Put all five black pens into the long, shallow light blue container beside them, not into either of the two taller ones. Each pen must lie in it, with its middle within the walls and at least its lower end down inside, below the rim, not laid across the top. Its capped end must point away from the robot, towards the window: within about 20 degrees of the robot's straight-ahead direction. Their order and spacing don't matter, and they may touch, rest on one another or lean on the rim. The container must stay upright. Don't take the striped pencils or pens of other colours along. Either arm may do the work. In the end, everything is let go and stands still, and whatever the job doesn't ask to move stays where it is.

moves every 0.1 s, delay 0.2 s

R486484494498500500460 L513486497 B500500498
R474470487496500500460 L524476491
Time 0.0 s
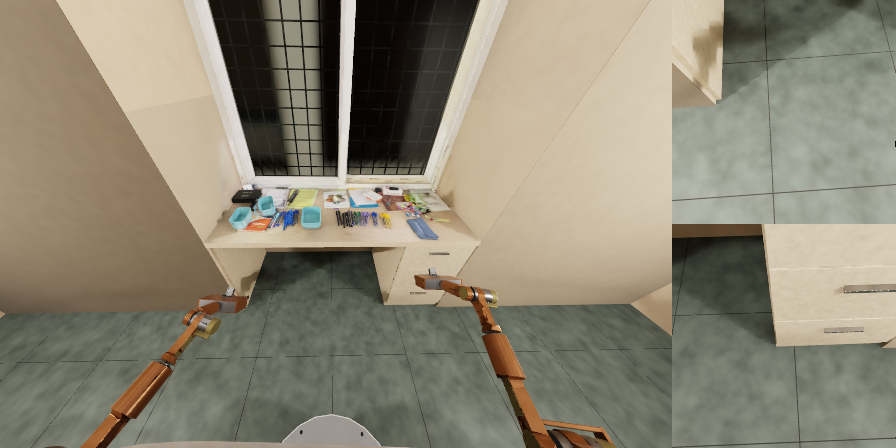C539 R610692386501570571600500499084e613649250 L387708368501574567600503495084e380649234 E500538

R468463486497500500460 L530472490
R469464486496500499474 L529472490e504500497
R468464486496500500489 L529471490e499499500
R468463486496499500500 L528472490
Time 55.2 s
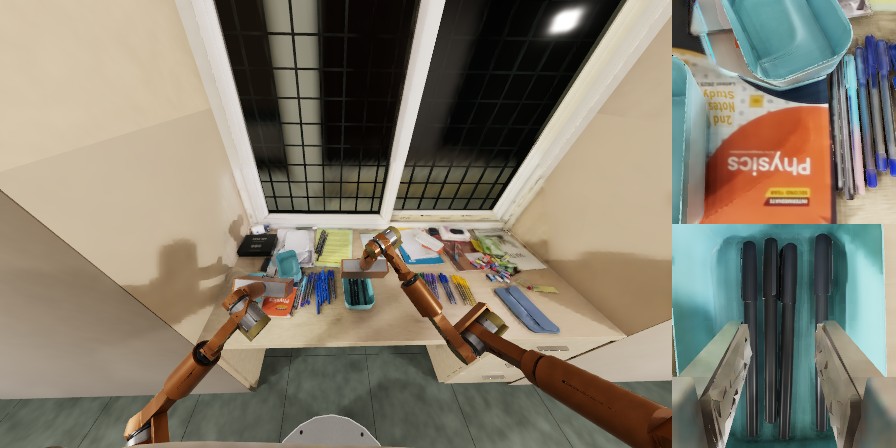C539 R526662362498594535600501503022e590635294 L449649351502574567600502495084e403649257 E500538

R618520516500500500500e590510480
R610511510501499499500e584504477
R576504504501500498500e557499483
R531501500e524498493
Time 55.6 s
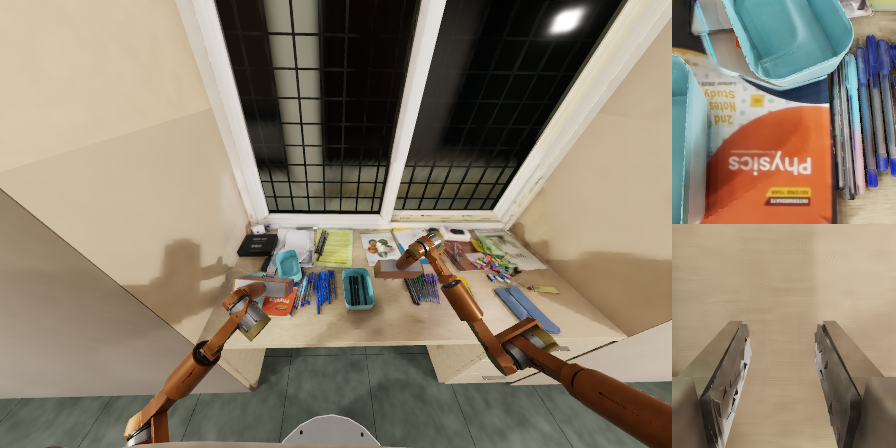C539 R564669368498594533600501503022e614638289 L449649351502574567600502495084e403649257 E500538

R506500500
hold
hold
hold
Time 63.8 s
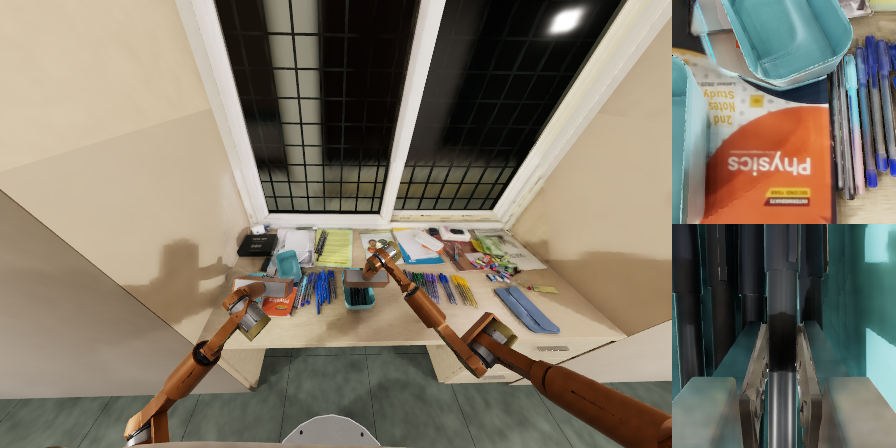C539 R530677363500594534600500500008e592638289 L449649351502574567600502495084e403649257 E500538

hold
hold
hold
hold
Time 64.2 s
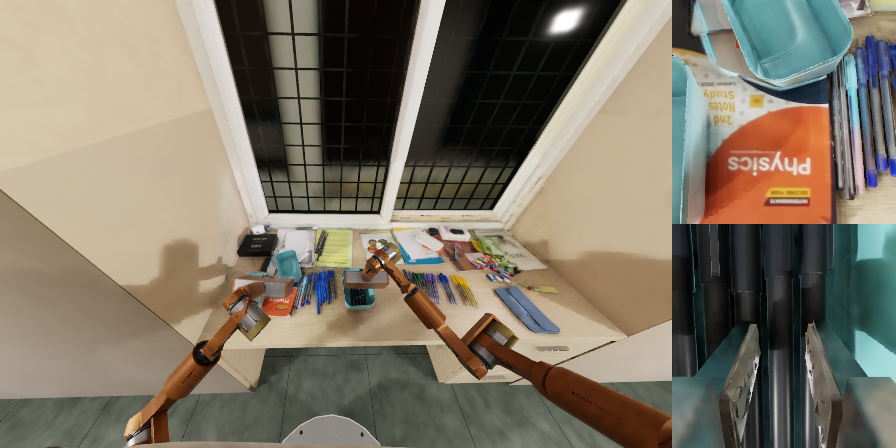C539 R530679363500594534600500500015e592639289 L449649351502574567600502495084e403649257 E500538

R500480499500500500507
R500460499500500500507
R500457502
R500464502
R500480501
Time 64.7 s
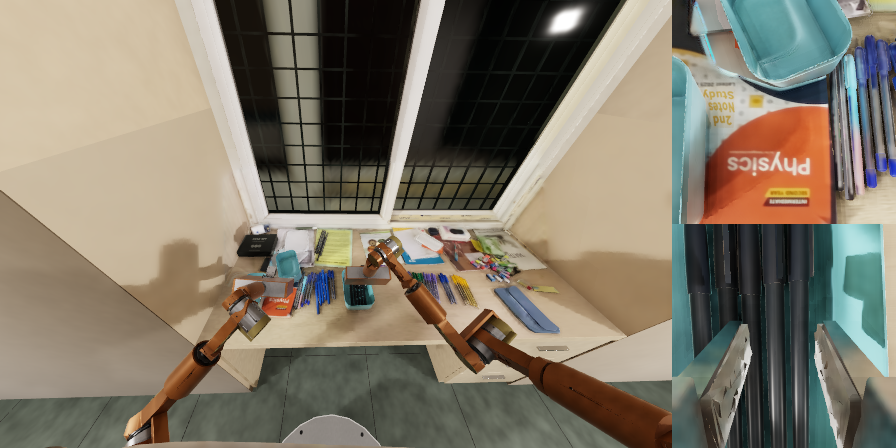C539 R530669363500594534600500500022e591637292 L449649351502574567600502495084e403649257 E500538

R499494500e495500498
Re497502496
hold
hold
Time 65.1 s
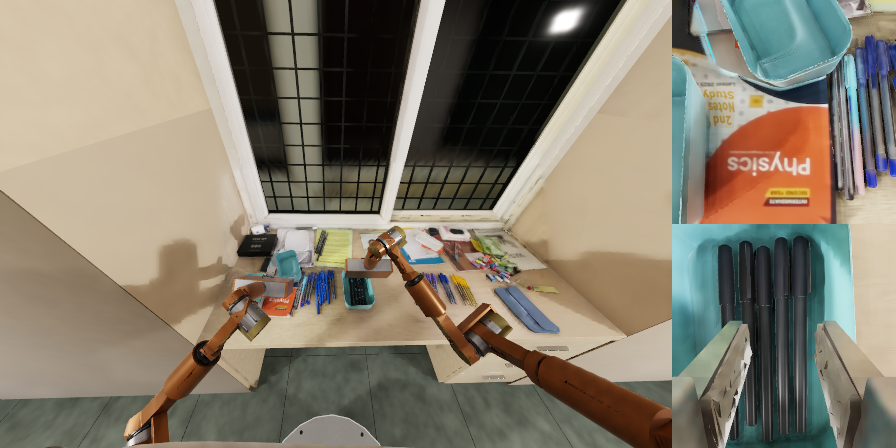C539 R529661363500594535600500501022e589635295 L449649351502574567600502495084e403649257 E500538

hold
R501480494500500500540
R501460488500500500540
R499451487501500501540
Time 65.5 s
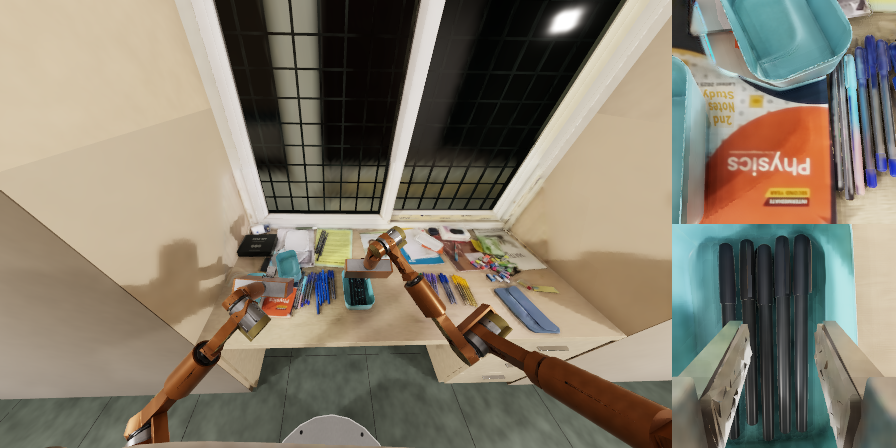C539 R530660362500594534600500500032e588634295 L449649351502574567600502495084e403649257 E500538

R499452486501500500522
R499473492500500500507
R499492499
hold
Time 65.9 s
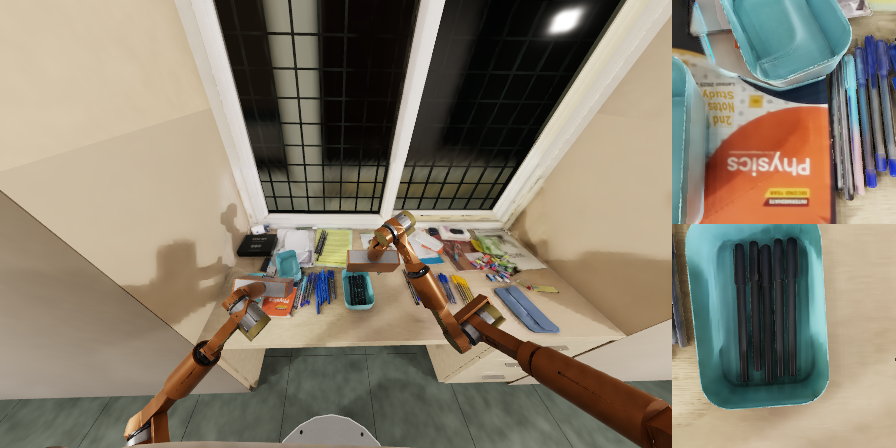C539 R530643357500594534600500501082e585631300 L449649351502574567600502495084e403649257 E500538

hold
hold
hold
hold
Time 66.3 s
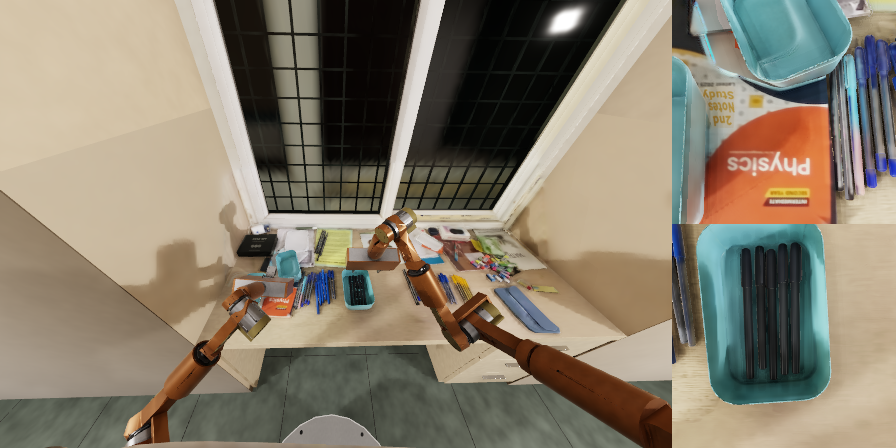C539 R529641357500594535600500501083e584630301 L449649351502574567600502495084e403649257 E500538

hold
hold
hold
hold
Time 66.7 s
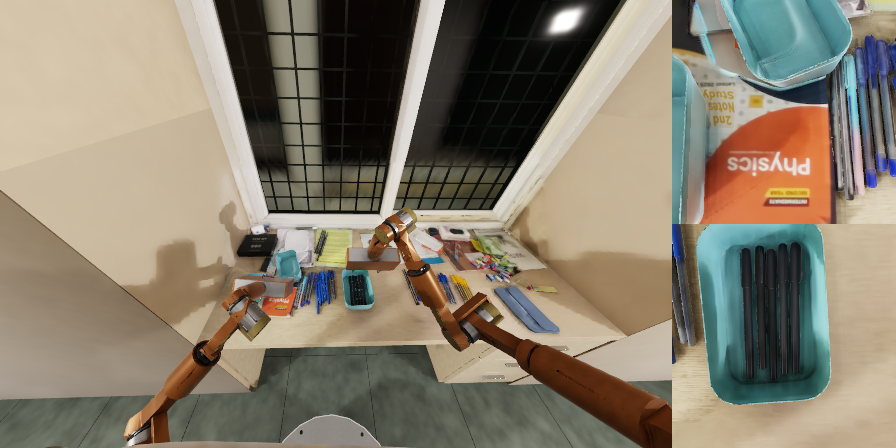C539 R529641357500594535600500501083e584630301 L449649351502574567600502495084e403649257 E500538

hold
hold
hold
hold
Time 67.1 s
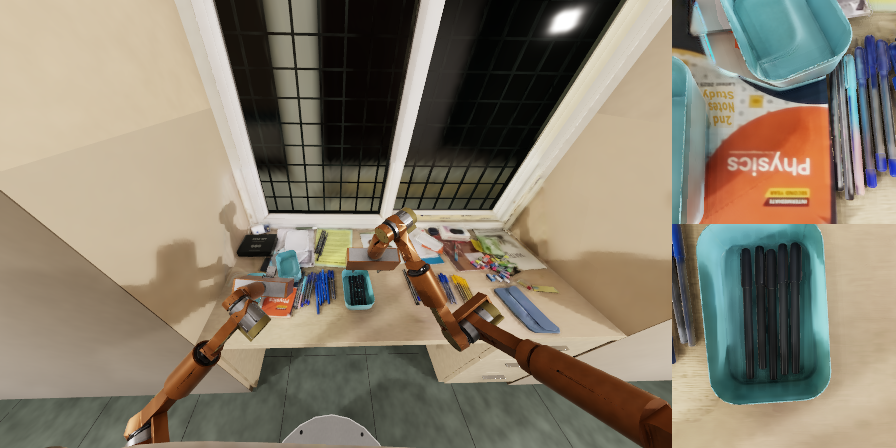C539 R529641357500594535600500501083e584630301 L449649351502574567600502495084e403649257 E500538

done
